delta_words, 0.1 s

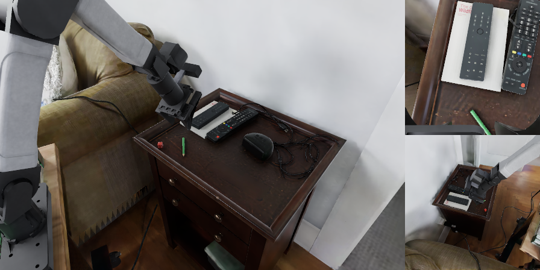R -81 459 611, 31 87 39, 83 -5 -55, 63. Camera 526, -2 64 77, 100 2 0

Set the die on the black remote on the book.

R left 36 up 11 near 14 tipaway 2 ccw 5 tipleft 1 open 1
